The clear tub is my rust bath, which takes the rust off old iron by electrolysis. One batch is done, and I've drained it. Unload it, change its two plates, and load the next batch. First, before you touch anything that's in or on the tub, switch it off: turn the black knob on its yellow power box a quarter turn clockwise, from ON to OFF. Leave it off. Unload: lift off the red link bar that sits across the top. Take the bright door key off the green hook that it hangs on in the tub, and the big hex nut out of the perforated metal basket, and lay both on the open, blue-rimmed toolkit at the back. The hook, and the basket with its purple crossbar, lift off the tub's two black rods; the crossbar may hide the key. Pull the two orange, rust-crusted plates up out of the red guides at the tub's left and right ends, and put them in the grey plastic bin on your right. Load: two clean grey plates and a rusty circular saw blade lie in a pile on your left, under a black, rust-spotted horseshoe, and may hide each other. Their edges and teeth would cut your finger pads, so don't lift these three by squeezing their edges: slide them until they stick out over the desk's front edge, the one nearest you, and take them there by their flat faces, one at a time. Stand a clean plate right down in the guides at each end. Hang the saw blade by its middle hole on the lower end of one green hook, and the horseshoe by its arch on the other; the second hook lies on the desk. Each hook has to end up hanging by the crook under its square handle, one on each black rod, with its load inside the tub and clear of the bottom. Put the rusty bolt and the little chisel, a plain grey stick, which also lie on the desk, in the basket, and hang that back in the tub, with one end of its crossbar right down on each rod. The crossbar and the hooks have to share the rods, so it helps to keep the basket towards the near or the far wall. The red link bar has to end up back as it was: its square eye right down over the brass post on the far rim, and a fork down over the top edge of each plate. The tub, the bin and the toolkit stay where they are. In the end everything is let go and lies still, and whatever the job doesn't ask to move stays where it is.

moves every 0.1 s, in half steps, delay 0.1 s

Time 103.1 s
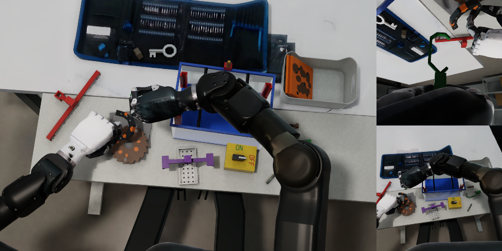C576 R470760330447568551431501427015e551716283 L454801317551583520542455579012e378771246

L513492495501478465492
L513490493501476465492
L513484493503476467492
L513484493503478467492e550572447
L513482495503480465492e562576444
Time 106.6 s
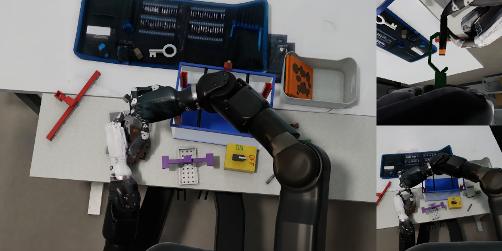C576 R470760330447568551431501427015e551716283 L470786327567500575432459561012e451814222

L505512503
L502512502
L500514502
L500514502
L500510500
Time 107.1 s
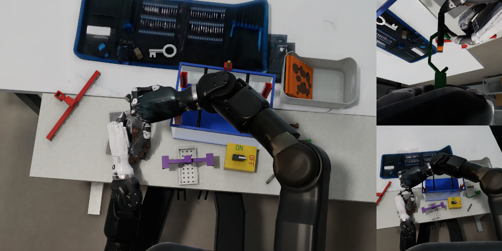C576 R470760330448568551431501427015e551716283 L471788328567499575432458560012e451814222

L500508500
L498506500498500498522
L498506500498500498522
L500506500498500498512
L500504500
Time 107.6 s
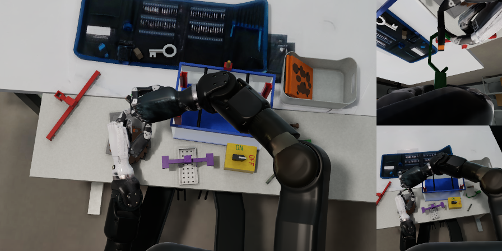C576 R470760330448568551431501427015e551716283 L471788328567499575432458560023e451814222

L500504500
L500506500
L500504500
L502504500
L502504500
L500504500
L500504500
L500504500
L500504500
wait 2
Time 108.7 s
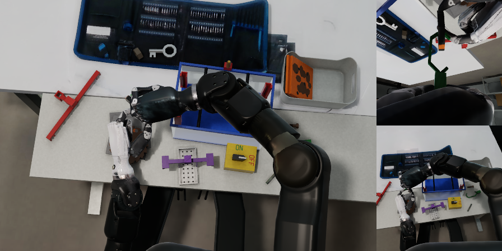C576 R470760330448568551431501427015e551716283 L471788328567499575432459560023e451814222

hold
L484500483
L468500466
L461504459502504508505
L460510463501508516505
L469510480501516524507
L480508494500522531506
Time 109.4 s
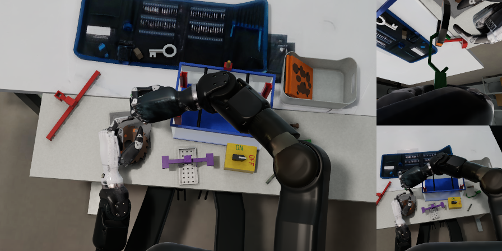C576 R470760330448568551431501427015e551716283 L465789321571503571437456564026e443814217

L482506504503524534507
L484504509505524534506
R512496498508508509490 L482508514504524532506
R522492496518516519490 L482508514504524532505
R533498493519520525490 L485510515505524534507
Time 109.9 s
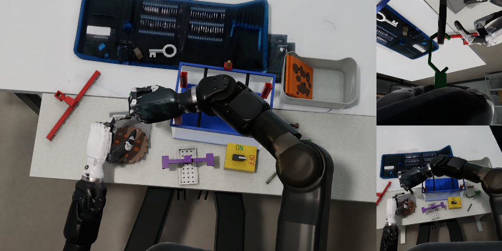C576 R470759330447563556429502430015e554717282 L462792322581522555466442574031e423811222

R540502496518524527490e569528490 L485510517505524534506
R540508494516524527490e565544489 L486510519505524534507
R541510492517522525490 L486510519505524534506
R545512493514524528490 L486512521506524531506
R549510492514524530490e559586478 L486512521508524531505
